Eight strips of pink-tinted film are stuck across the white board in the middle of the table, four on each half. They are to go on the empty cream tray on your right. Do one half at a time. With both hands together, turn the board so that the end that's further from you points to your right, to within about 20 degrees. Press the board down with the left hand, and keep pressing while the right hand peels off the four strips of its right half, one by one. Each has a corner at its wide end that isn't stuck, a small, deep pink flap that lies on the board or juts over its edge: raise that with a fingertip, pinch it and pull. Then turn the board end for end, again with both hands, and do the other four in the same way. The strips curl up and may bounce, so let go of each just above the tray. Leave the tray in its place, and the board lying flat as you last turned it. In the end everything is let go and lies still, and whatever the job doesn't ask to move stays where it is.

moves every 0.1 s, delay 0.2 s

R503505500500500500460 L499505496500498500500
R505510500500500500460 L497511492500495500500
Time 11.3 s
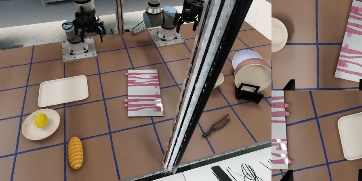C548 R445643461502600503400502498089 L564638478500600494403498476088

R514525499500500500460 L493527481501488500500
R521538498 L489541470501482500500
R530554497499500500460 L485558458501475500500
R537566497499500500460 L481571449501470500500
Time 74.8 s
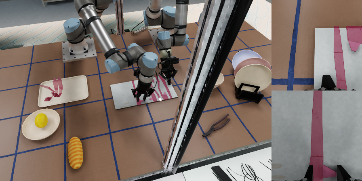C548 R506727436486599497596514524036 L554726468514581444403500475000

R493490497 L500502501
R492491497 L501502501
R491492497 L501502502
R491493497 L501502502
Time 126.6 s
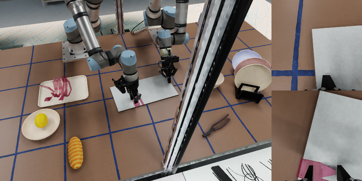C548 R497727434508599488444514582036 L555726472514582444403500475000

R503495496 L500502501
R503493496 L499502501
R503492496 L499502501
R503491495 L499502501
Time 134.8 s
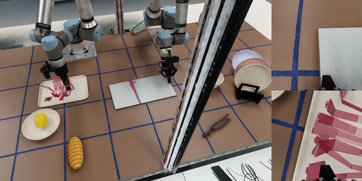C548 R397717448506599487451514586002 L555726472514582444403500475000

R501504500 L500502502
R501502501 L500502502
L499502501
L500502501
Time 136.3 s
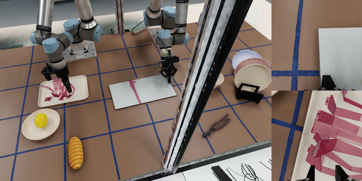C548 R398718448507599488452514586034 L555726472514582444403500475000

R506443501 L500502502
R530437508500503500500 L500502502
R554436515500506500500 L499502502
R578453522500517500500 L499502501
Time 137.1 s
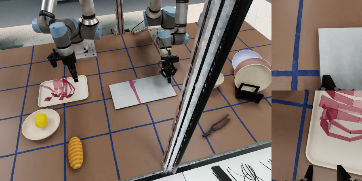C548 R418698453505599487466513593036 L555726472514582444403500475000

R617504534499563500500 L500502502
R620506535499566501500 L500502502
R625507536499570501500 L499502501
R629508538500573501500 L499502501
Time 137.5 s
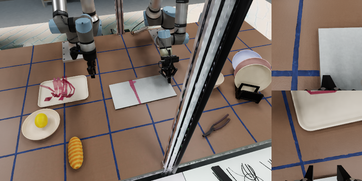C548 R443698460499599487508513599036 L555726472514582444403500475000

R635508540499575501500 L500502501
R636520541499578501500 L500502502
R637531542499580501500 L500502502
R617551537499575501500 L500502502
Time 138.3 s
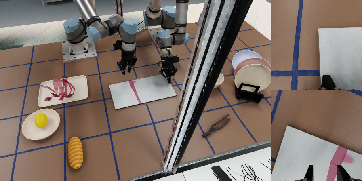C548 R489708473488599494586513549036 L555726472514582444403500475000

R516532506500514500500 L500502501
R508517503500507500500 L500502502
R504509501500503500500 L500502502
R502504500 L500502502
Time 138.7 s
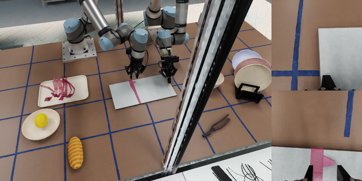C548 R496719476486599496594514530036 L555726472514582444403500475000

R501502500 L499502502
L499502501
L500502501
L500502501
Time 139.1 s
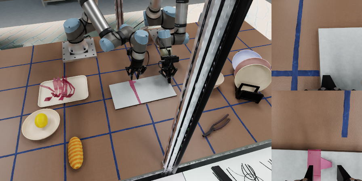C548 R496721476486599496595514528036 L555726472514582444403500475000

L500502502
R499506500 L500502502
R499512501 L500502502
R498517501 L500502502
R497520501 L499502501
R496517500 L500502501
R495514499 L500502501
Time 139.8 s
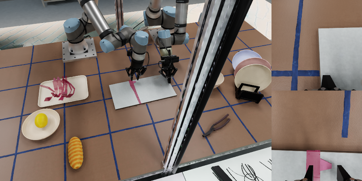C548 R496724476486599496595514528036 L555726472514582444403500475000

R494510499 L500502502
R494506498 L499502502
R494503499 L499502502
R494502499 L500502502
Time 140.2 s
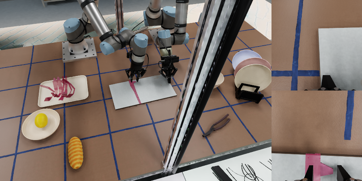C548 R496727476486599496595514528036 L555726472514582444403500475000

R494499499 L500502502
R495497499 L500502501
R495494498 L500502501
R495492498 L500502501
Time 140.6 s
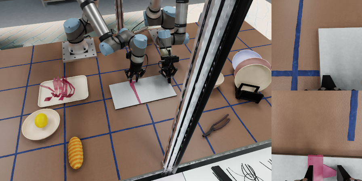C548 R495727476486599496595514528036 L555726472514582444403500475000

R494492498 L500502502
R493492498 L499502502
R492493498 L500502502
R491493498 L500502502
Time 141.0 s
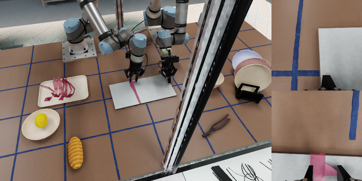C548 R494726475487599496595514528036 L555726472514582444403500475000

R491495498 L500502502
R492496498 L500502501
R497498500 L500502501
R502501501 L500502501
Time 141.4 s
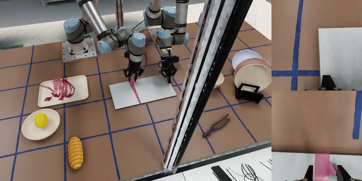C548 R492724475486599496595514528036 L555726472514582444403500475000

R506503502 L500502502
R510505503 L500502502
R509505503 L500502502
R506504502 L500502502
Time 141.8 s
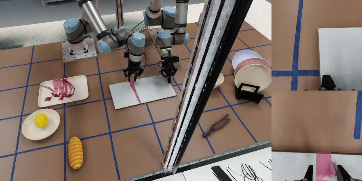C548 R493724475486599496595514528036 L555726472514582444403500475000

R504502501 L500502501
R502501501 L500502501
L500502501
L500502502
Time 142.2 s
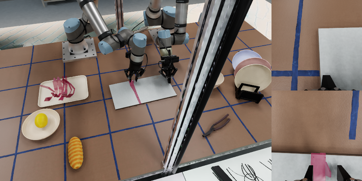C548 R494725475486599496595514528036 L555726472514582444403500475000

L500502502
L500502502
R500500500500500500464 L500502502
R500500500500500500464 L500502501
R500500500500500500464 L500502501
L500502501
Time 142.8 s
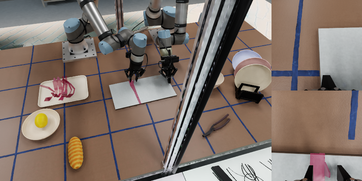C548 R494725476486599496595514528036 L555726472514582444403500475000

R500499500500500500479 L500502502
R500499500500500500494 L500502502
R500497500 L500502502
R500494500 L500502502
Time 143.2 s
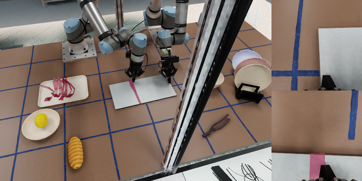C548 R494725476486599496595514528002 L555726472514582444403500475000

R500489498 L500502501
R501483497 L500502501
R502468491 L499502501
R503455487 L499502502
R504444483 L499502502
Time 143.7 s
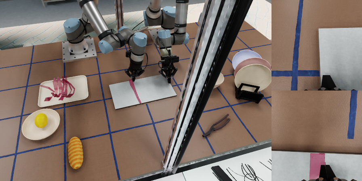C548 R494723475486599496595514528002 L555726472514582444403500475000

R504436480 L500502502
R504444482 L500502501
R503453485 L500502501
R502468490 L500502501
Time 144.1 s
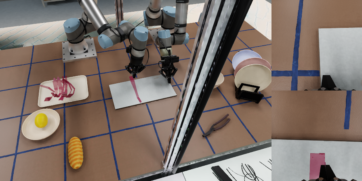C548 R496710471486599496595514528002 L555726472514582444403500475000

R500480493 L500502502
R500489496 L499502502
R499494497 L499502502
R499496498 L499502502
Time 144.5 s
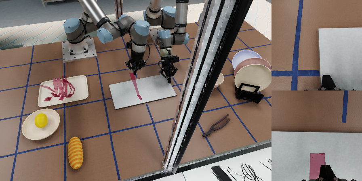C548 R496703469486599496595514528002 L555726472514582444403500475000

R499497499 L500502501
R499498499 L500502501
L500502501
L500502502
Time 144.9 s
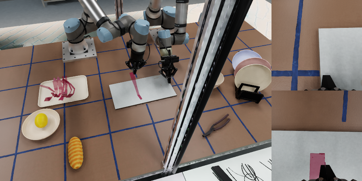C548 R496702469486599496595514528002 L555726472514582444403500475000

L500502502
L499502502
L499502502
R493500501 L500502501
R485500501 L500502501
R464498503500501500498 L500502501
R445496505 L500502502
R422494507 L499502502
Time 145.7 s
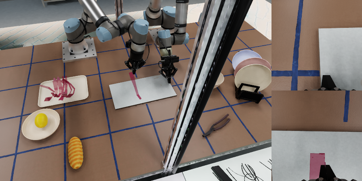C548 R494701469486599496595514528002 L555726472514582444403500475000

R404493509500502500498 L499502502
R392493511 L500502502
R386494512 L500502502
R382495512500502500498 L500502501
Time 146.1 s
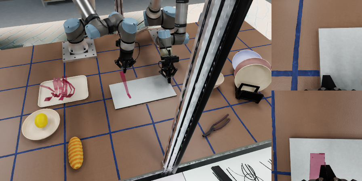C548 R474700470486599496595514527002 L555726472514582444403500475000

R381496513 L500502501
R380496513 L500502501
R380496513 L499502502
R380497513 L499502502
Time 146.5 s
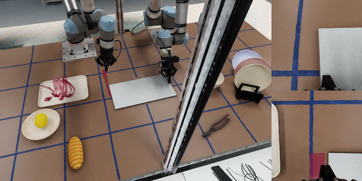C548 R450698472486599496596514526002 L555726472514582444403500475000

R380498513 L499502502
R391515513 L500502502
R402530512 L500502501
R430552511 L500502501
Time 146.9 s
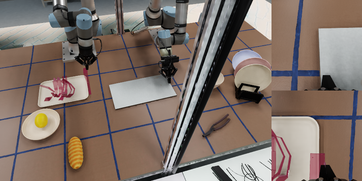C548 R420697475486599496596514525002 L555726472514582444403500475000

R455568510 L500502501
R476565508 L500502502
R488557507 L499502502
R495539505 L499502502
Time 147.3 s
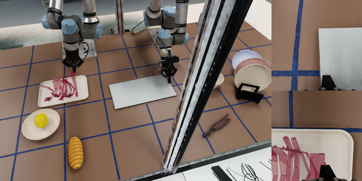C548 R401707477486599496596514525002 L555726472514582444403500475000

R498524503 L499502502
R500513502 L500502501
R500507501 L500502501
R501503501 L500502501
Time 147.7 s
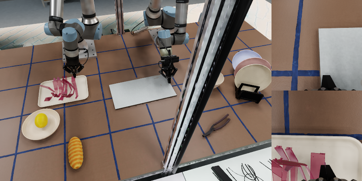C548 R399719479486599496596514525002 L555726472514582444403500475000

L500502502
L500502502
R500498500 L499502502
R500498500 L499502502
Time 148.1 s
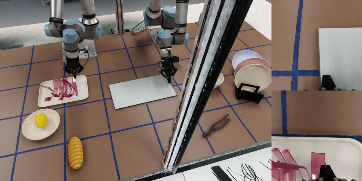C548 R399720479486599496596514525002 L555726472514582444403500475000

R500498500 L499502502
R500498499 L500502501
L500502501
L500502501
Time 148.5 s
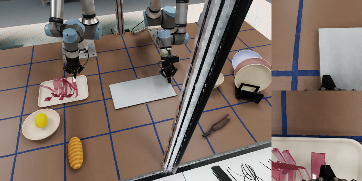C548 R399720479486599497596514525002 L555726472514582444403500475000

L500502502
L500502502
L499502502
R500500500500501500534 L500495502501500500540
R500499500500501500534 L500487502501500500540
